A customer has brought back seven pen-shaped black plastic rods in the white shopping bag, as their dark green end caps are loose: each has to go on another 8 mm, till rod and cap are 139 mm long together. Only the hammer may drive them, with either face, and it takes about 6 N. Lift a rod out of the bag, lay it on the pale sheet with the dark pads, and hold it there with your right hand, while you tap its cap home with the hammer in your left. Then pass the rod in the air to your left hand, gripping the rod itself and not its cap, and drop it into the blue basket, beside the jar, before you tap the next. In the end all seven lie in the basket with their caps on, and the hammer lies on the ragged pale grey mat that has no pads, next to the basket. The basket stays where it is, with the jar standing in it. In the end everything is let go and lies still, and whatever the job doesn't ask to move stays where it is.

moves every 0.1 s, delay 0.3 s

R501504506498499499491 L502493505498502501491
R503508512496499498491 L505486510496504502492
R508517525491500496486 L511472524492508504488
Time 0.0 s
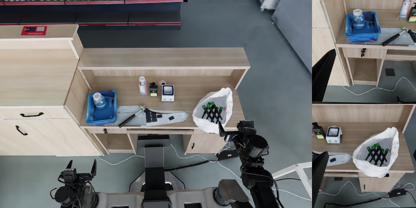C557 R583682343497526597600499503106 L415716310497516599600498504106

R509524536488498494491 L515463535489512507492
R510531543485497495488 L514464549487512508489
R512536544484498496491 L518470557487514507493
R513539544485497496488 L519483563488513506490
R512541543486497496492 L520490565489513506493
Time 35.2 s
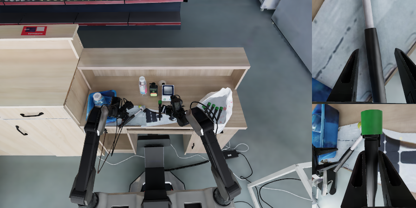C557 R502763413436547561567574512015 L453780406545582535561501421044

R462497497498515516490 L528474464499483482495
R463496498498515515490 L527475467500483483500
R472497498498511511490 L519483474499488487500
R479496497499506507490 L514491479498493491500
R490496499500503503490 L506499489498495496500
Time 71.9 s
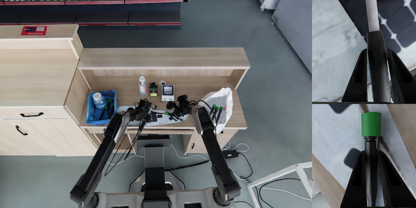C557 R524792414452583527547499588015 L481786406522588542588501453024

R497472501500503503490 L451502504503523496490
R492468503499508508490 L455511503502519497490
R488470504498512512490 L460517502501513498490
R486475501497515514490 L475522500500507499490
R485479500497517516490 L486525498498502499490
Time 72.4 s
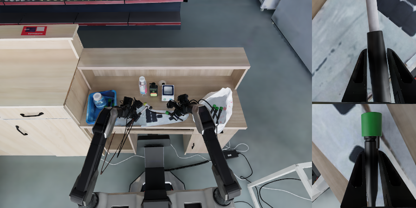C557 R524787413450583526551503586015 L464783407539585537567501426024

R483479499497517517490 L496519498
R483479499497517516490 L500512499
R483478499497517516490 L501505500500501500522
R483479499497517516490 L501505498499501500522
R484480499497517516490 L501505498499500500517
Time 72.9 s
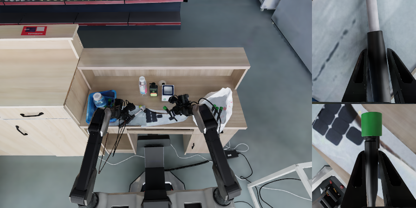C557 R518778413440572536569524568015 L454791407543584533560501420024

R484480499497517516490 L501506496
R483481499497517516490 L498500494
R481482499497517516490 L496493492
R476487498496517516490 L493478488498499499500
R471491497496517516490 L490466486498498498500
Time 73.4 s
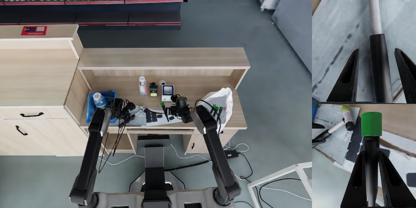C557 R511769413435557550576552540015 L454790409543583535560503420044

R465496497497517516490 L499462481499492492500
R462501496496516516490 L509463477500486487500
R461505494495516516490 L518470468499483484493
R461503496496517516490 L526473463498482481493
R461501497497516516490 L528475463498483481494
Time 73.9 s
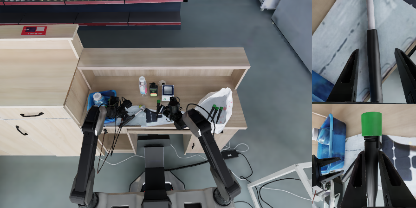C557 R499762413441541569563578507015 L453775405547579540566499424044

R462501496497515515490 L526476465499484482500
R471502497497510511490 L519484473499488487500
R479503497498506507490 L513492479498492492500
R490502499500504503490 L506500488497496496500
R497501500 L503504493497499499500
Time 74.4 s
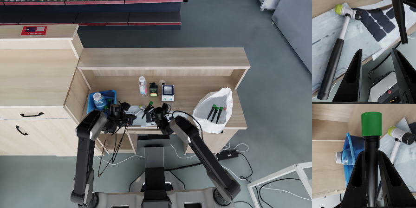C557 R482762412453533582537591484015 L464759392555560558582477447036

L501505496
L501505496
R501498502 L501504496
R501498502 L501505496
L501504497
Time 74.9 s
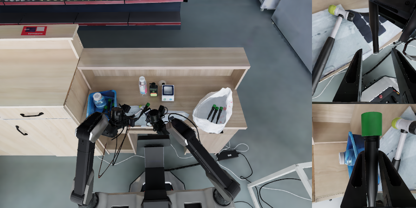C557 R478763411455533583533593482015 L466757389555558561583473451036

L500504498
L500503499
hold
hold
L502503502
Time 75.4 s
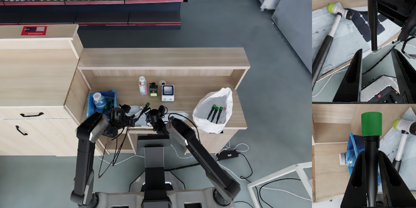C557 R479763411456532584533593482015 L467757389555558560583472452036

L504505504
L509510510
L513512515
L513513515
L512512513
L509508510
L506504507
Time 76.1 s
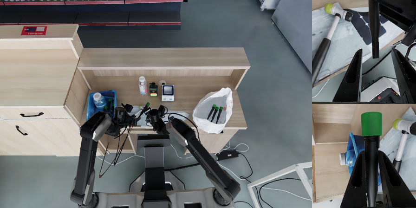C557 R479763411456532584533593482015 L470761392554559560583472452036

L503501504501500500464
L501500503501500500464
L501499502501500499479
L501499502501500499485
L501499502500500499485
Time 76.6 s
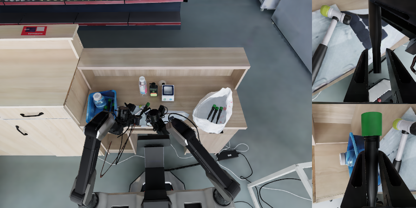C557 R479763411456532584533593482015 L473764395554559560583472452019

L501499502500500499485
hold
hold
R500500500500500501520
R500500500500500501520
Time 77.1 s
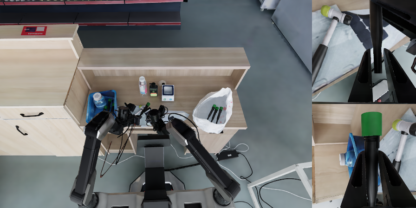C557 R479763411456532584533593482015 L473764396554559560583472452016

R500501500500500500516
hold
hold
hold
hold
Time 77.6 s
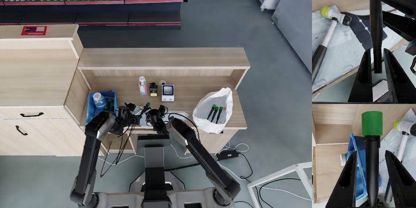C557 R479762412456532584532593482034 L473764396555559560583471452016

R506498497
R511495494
R526492489499499498500 L494499500
R538484488499500498500 L488497500
R555483495496501493500 L473495501501500502490
R563484501494501488500 L462492502
R571485508492502485500 L450491506501499506490
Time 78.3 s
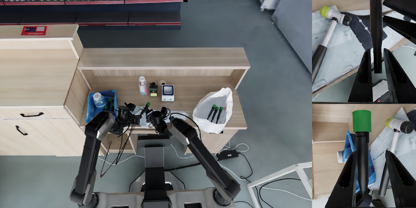C557 R484763408455534583534592480034 L472764396555559560583471452016

R574486510491502484500 L443493507500498510490
R575486511491503483500 L439493510500497513490
R575487511492503483500 L437493512501497515490
R574488510492502483500 L437493514501497515490
R575490510491502483500 L437494514500497515490
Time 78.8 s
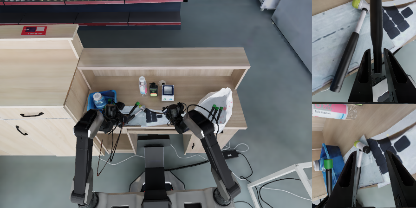C557 R511762408465553577554579470034 L455762396550563560585476454015

R575490511491503483500 L442501513501497512490
R574490511491503483500 L447507511501498508490
R573496510492502484500 L452518508500499504490
R572502510493502485500 L456527506
R571515509493503486500 L466530504
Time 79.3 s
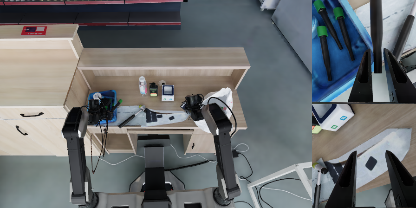C557 R550760413489575565577548458034 L423761402530573562591499458015

R569526509493503488500 L474528503
R565535507492503489500 L487520502
R563537506493503490500 L495514501
R546529504495502493500 L499507500501502501530
R533522501496502495500 L499502501501502501530
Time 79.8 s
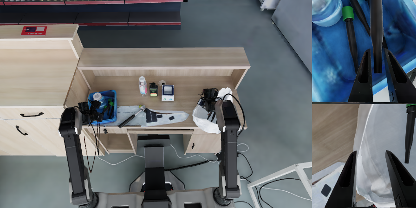C557 R579762419508581559586525455034 L406771404527574561591500459015

R516512500497501498500 L499500500501501501523
R505505500 L499499500501501501505
hold
hold
hold
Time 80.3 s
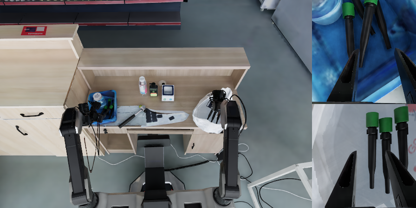C557 R599774421519584551586511450034 L405775404528574561591500459044

hold
hold
hold
hold
hold
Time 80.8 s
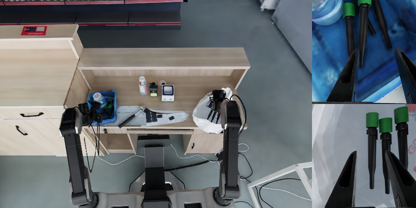C557 R599774421519584551586511450034 L405775404528574561591501458044

R500505501499500499491 L503495499
R501510501498500498491 L506489498
R502521503496501496492 L515478497500502501500
R501535502493501496500 L524470496500504502500
R499539503493500497500 L538473499500511505500
R500538502494500497500 L547480502500518508500
R501530501497500498500 L553488506500521509500
R500525500 L555492507500521510500
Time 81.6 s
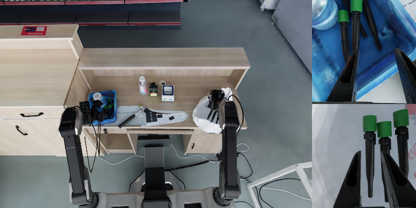C557 R601780423524585548586505449024 L411767402528575559589503454044

R500517500 L556503507500516507500
R500511501 L557514505500511505500
R500506501500500500477 L555525502499505503500
R500503501500500500477 L553529500
R500501500500500500486 L541522501
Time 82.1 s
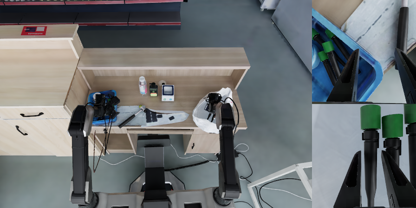C557 R601791424525586544586501449024 L432763405533580551571514431044

R500501500500500500486 L528515501
R500502500500500500486 L513506502
L505501503
L502499502
L502498502
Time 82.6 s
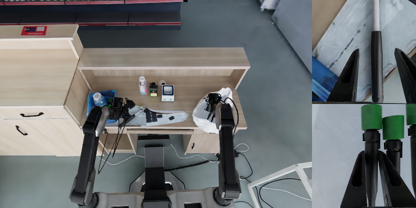C557 R601792424525586544586501449015 L454775406534582547566515426044

L502498502
L502499501
L502499501
hold
hold
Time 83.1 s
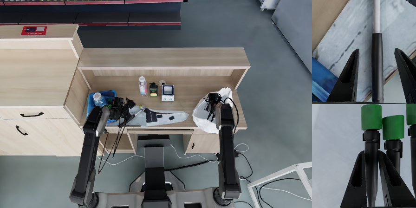C557 R601792424525586544586501449015 L454774407534581548566515427044

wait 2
R500495499 L500505500
R500490499 L500510500
R496475499 L500521500
R492463500 L500531500
R482449503502494500490 L499534499
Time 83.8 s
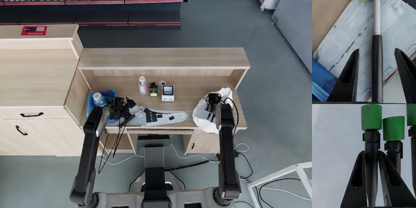C557 R601792424525586545586501449015 L455774407534581548567516427044

R473441505503488500490 L499532500
R465444502503479501490 L498523501
R460449501504473501490 L498518502
R458463499504471501490 L498512502
R456474498503471501490 L497508502
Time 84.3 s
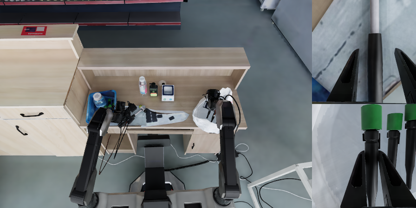C557 R594778422520587545592499460015 L455787407534581548567515427044

R454485497503471501490 L497504501500499500460
R453491497502471501490 L497502501501500500460
R453495495501471501490 L498501500500500500470
R453495495502471501490 L498501500500500499478
R453496495502471501490 L498501500500500499478
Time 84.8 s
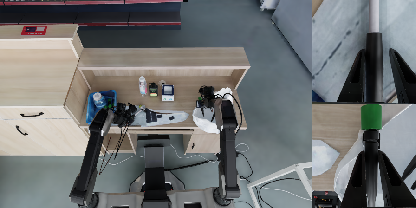C557 R573767421494585552599500512015 L455791408533581548567516427026

R452497496501471501490 L498501500500500500478
R452503496501472501490 L499497500
R452508496501473501490 L499493500
R452525494500476501490 L510487499499496501490
R451538494500479501490 L522481498498492502490
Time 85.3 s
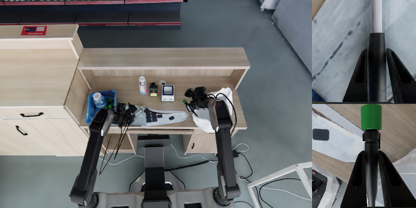C557 R551767418468584543580500560015 L455791408534581548567515428023

R456549492499483500490 L545479496497487503490
R461553492498486500490 L563479497497485503490
R475544494498491500490 L568483497498487503490
R487535496499496500490 L563489496498489502490
R495522497 L546498495500493501490
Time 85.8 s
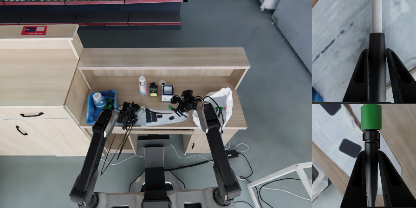C557 R529781415453583530552498585015 L462788406521586547579514440023

R499509501 L533504496
R500503500 L519504496
R500502499 L512502498
R500502499 L507497501
R500502499 L505496501
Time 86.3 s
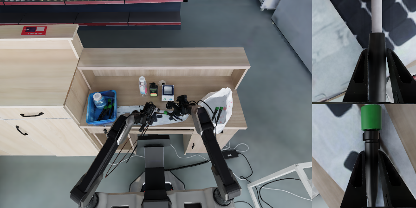C557 R524792414451583527547499588015 L485788403512588546586514451023

R500502498 L503496501
R501502498 L503496501
R501502498 L503496501
R500501498 L503496501
R500501498 L502496501
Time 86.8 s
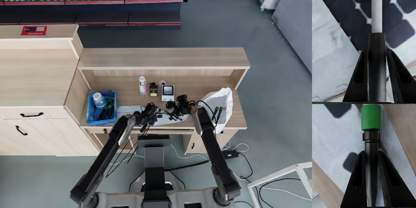C557 R523792415451583528547498588015 L487789403512588547586515451023

R501501498 L502496501
R501501498 L501496501
R500501498 L501496501
L501497502
L500498501
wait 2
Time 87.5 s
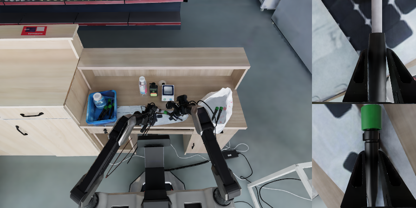C557 R523792415451583528547498588015 L487788403512587547586515451023

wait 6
R500499500 L488497509
R500498500 L476494518
R500498500 L513497496
R500498501 L556502470
R500498501 L527503485498504499490
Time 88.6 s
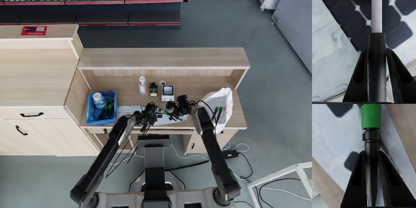C557 R523792414451583527547499588015 L486788404512587547586514451023

R500498502 L467500516498506500490
R500499503 L478504508
R499499503 L535506477500496502490
R499499503 L529503483499505498490
R500499502 L472499515499508499490
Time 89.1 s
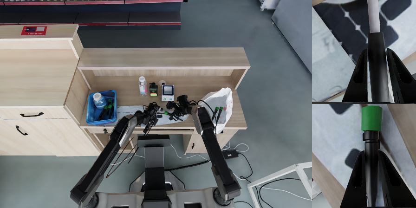C557 R524792414451583526547500588015 L486787405511587548587515452023

R499499502 L474502510
L533504480501495502490
L530502483499505498490
L473499514498508499490
R499499501 L434500534498499502490
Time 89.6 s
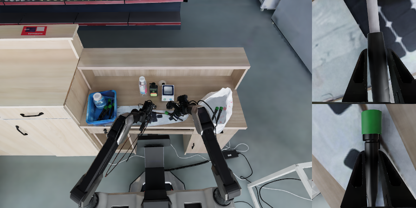C557 R524792414451583527547499588015 L482787407507587549588517456023

L457498524501494502490
hold
L513501492499505500490
L504501497499503500490
L497502500
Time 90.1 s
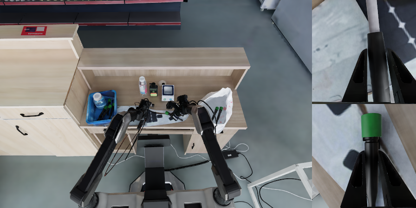C557 R524792414451583527547499588015 L477786409509587548589515457024

L498501501
hold
hold
L500502499
hold
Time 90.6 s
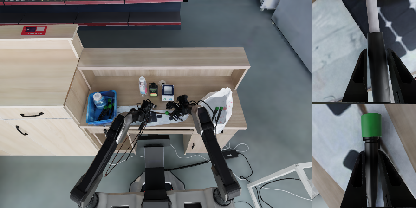C557 R524792414451583527547499588015 L481786407511587547587514453024

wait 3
L495497500
L490493500500502500490
R500495500 L477488503502508499490
R500491500 L466485506504513498490
R499480501500501501490 L454490506504518497490
R498471502500502502490 L450498504504523496490
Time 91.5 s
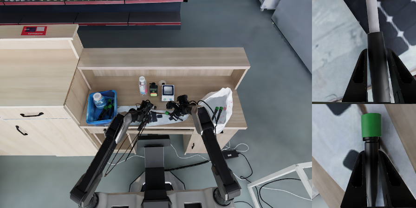C557 R524792414451583527547499588015 L479786406514588546584514448024

R494468504500506506490 L454508502503519497490
R490466506500511511490 L459514502501513498490
R487471505499514514490 L475517502501507499490
R486474503498515515490 L485520501
R486476502498516515490 L495516499
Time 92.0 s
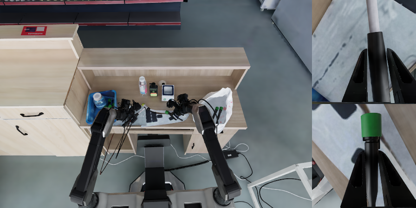C557 R523786413449582526553506585015 L459785408534584543562515423024

R486475502498516516490 L499510498
R485475502498516516490 L500505499499500499522
R486475502498516516490 L500504499499500499522
R485476502499515515490 L500503499499500500518
R485476501499516515490 L499504498
